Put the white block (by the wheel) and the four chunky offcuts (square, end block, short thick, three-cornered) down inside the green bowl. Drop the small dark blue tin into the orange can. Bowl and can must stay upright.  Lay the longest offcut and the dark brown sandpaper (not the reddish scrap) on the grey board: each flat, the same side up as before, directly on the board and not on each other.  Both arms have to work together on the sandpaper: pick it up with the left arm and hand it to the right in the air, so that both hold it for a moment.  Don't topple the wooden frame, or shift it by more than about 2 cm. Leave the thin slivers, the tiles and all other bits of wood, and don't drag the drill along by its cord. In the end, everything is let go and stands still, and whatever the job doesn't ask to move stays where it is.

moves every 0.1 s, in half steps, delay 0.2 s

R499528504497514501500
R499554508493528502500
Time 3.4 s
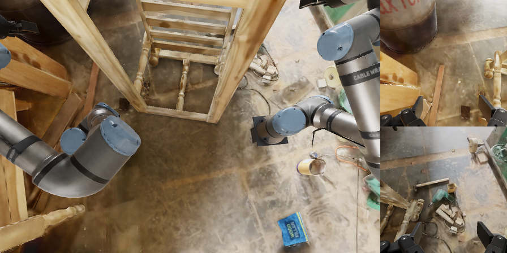C579 R606652396493587550599501512087 L349655369496588547599498511087

R497602516488552505489
R495640523485570508489
R493676529482586511483
R492698531479598512483
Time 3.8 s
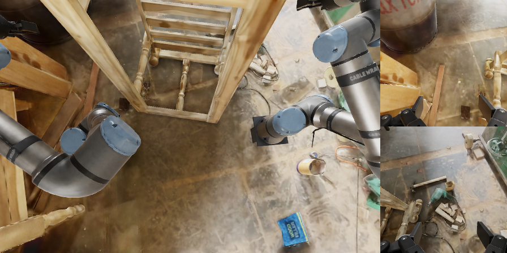C579 R606658397497588548600502501087 L349655369496588547599498511087

R491710533479604514487
R492716531479608514488
R492720531481608515489
R492722531482610517490
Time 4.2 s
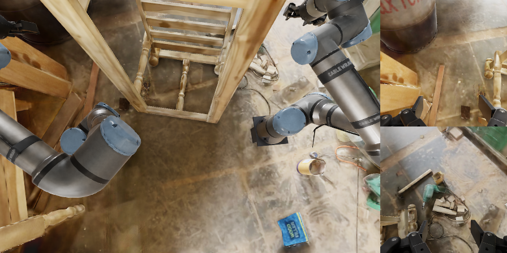C579 R605681401509592539593506463071 L349655369496588547599498511088

R492722531484610518491
R492722531485610520492
R492722531485610520493
R492722531486610523493
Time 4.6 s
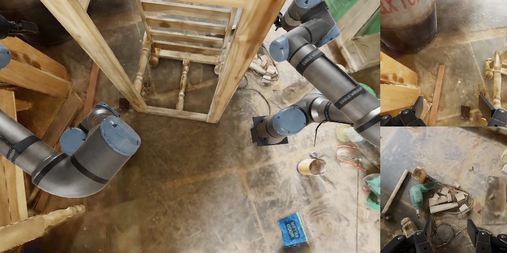C579 R604707405517595525567507426060 L349655369496588547599498511088

R492722531488610524494
R490724532490610524495
R490724532492610525500
R490724532491610527500
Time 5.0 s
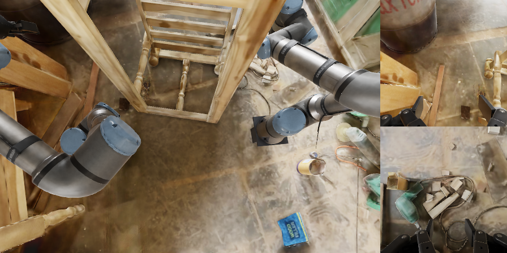C579 R602733409516598511526507404054 L349655369496588547599498511088

R490716530494606525500
R490708530496602526500
R491676527497586522500
R493648523498574518500
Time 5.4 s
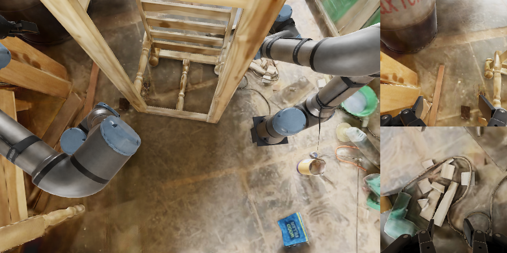C579 R601760413509600502481504402051 L349655369496588547599498511088

R495602515500550513500
R497564510499532508500
R498534506501518504500
R499516504499508502500
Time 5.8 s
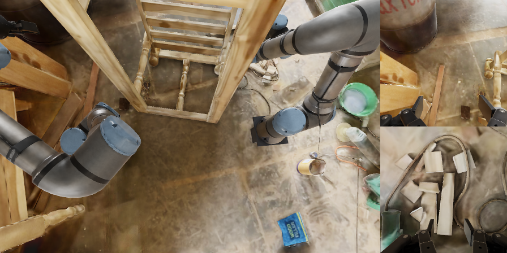C579 R600778416501600500451500413051 L349655369496588547599498511088

R499508504
R499504502
hold
hold
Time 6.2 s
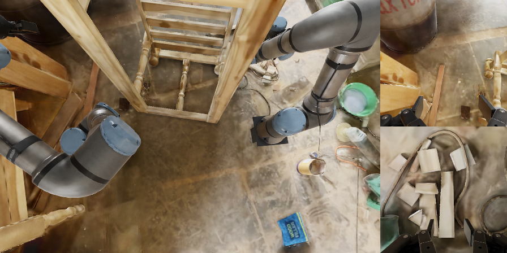C579 R600781416500600500447500415051 L349655369496588547599498511087

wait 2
R502524501
R503548499
R505574497
R505590497500502500500
R505592497
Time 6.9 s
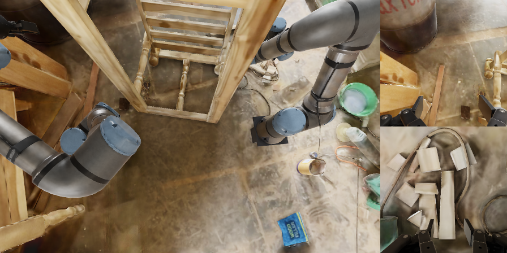C579 R600784416500600499446500416051 L349655369496588547599498511087

R503586497
R503570499
R501556498
R501538498
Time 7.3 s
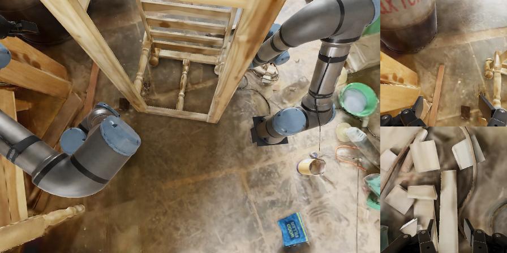C579 R601794416500600499446500416051 L349655369496588547599498511087

R501524498
R501512498500500500460
R501506498500500500460
R501502498500500500460
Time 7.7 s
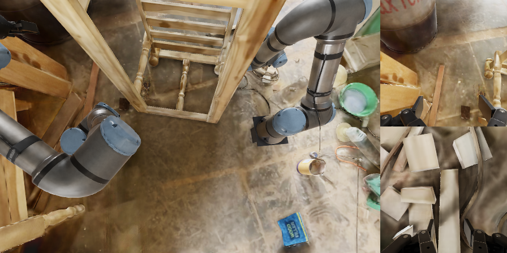C579 R601800416500600499446500416051 L349655369496588547599498511087

hold
R500498500500500500463
R500498500500500500466
R501498498500500500466
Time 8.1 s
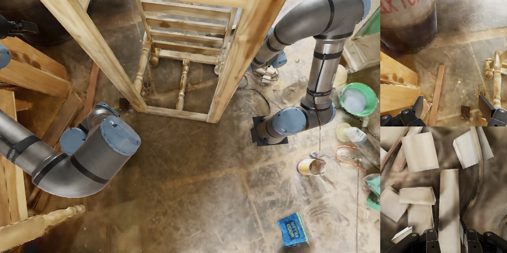C579 R601801416500600500446500416034 L349655369496588547599498511087

R501466498500500500466
R501434498
R518390491500492500490
R533356483500482500490
R579370456500458500490
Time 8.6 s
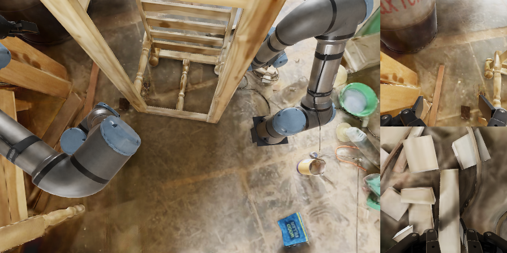C579 R601798416500600499446499416034 L349655369496588547599498511087

R621394430502438501490
R660436407502418501490
R684468391502406501490
R697490383500400500490
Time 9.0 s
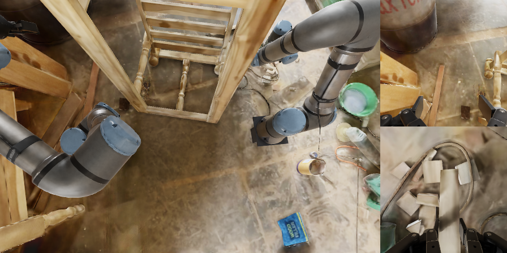C579 R609783411500600499458500409034 L349655369496588547599498511087

R704502381500396500490
R707508380500394500490
R709510378500392500490
R704510381500394500490
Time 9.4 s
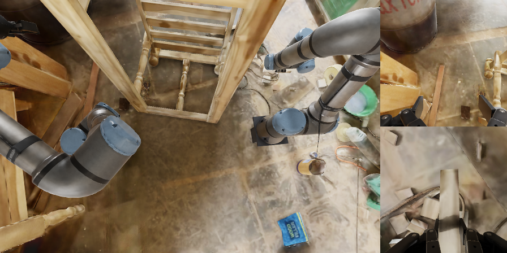C579 R629780400500600499492499400034 L349655369496588547599498511087

R700510382502398501490
R674510396500410500490
R648510411500424500490
R602508438500448500490
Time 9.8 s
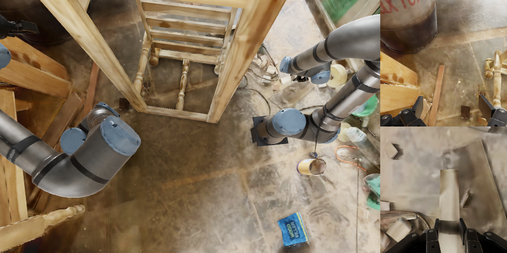C579 R656781384500600499539500408034 L349655369496588547599498511087

R564504464500468500490
R536502480500482500490
R518502491500490500490
R508502496
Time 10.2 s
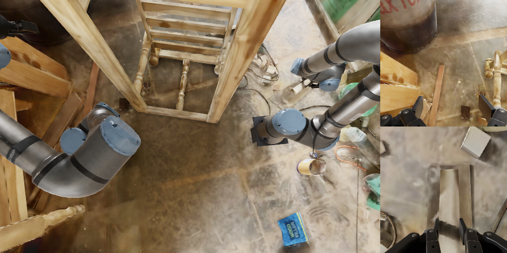C579 R670782375500600499561500421034 L349655369496588547599498511087

R504500499
hold
hold
hold
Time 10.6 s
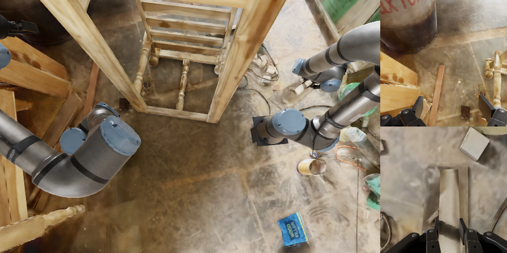C579 R672783374500600499564500423034 L349655369496588547599498511087

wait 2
R513512487
R526522473
R528546471
R525568474
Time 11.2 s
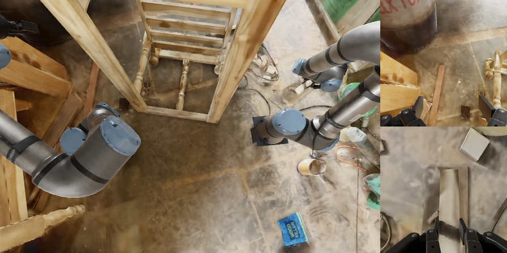C579 R672783374500600499564500423034 L349655369496588547599498511087

R514580482
R508586488
R504576493
R503564497
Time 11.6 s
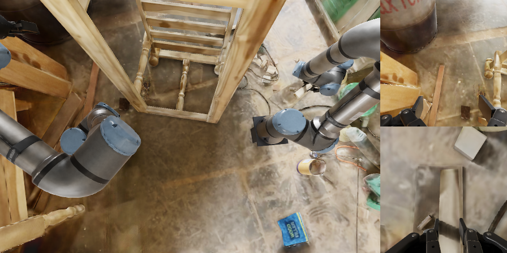C579 R675790371500600499564500423034 L349655369496588547599498511087

R501544498
R500526500
R500514500500498500514
R502506501500498500511
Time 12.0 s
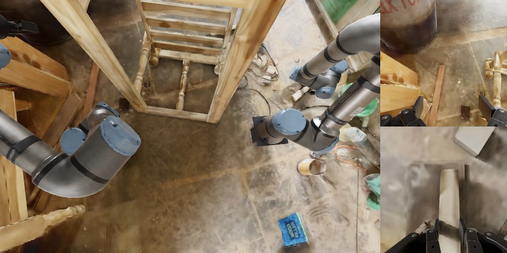C579 R676798371500600499563500423034 L349655369496588547599498511087

R502502501500498500511
R502502501500500500511
R502500501500500500508
hold
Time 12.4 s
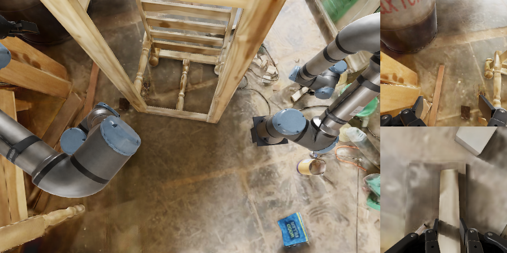C579 R676799371500600499564500423041 L349655369496588547599498511087

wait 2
R498470499
R498440499
R512398508504506495505
R524366512507512490505
